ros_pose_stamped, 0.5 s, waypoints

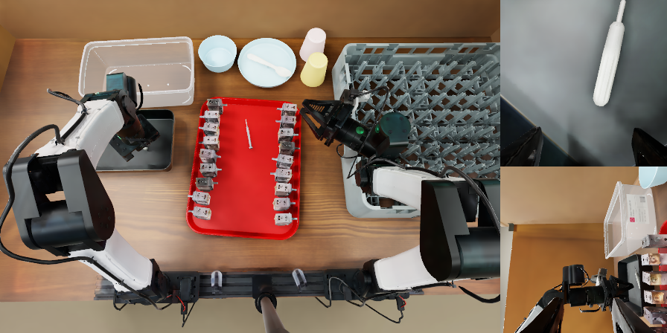R 387 -107 204, 57 82 -2, -2 0 -100, 34. L 360 324 59, 6 17 -98, 70 -71 -8, 59. Camera 60 28 787, 31 -1 -95, -2 -100 0
right_pose: {position: {x: 0.3874, y: -0.1074, z: 0.2044}, orientation: {x: -0.679, y: 0.219, z: -0.205, w: 0.671}}
right_gripper: {position: 0.0339}
left_pose: {position: {x: 0.3599, y: 0.3239, z: 0.0592}, orientation: {x: -0.921, y: -0.378, z: -0.059, w: 0.066}}
left_gripper: {position: 0.0592}

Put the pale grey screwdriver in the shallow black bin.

right_pose: {position: {x: 0.3874, y: -0.1074, z: 0.2043}, orientation: {x: -0.679, y: 0.219, z: -0.204, w: 0.670}}
right_gripper: {position: 0.0346}
left_pose: {position: {x: 0.3766, y: 0.3179, z: 0.1432}, orientation: {x: -0.915, y: -0.382, z: -0.117, w: 0.049}}
left_gripper: {position: 0.0596}
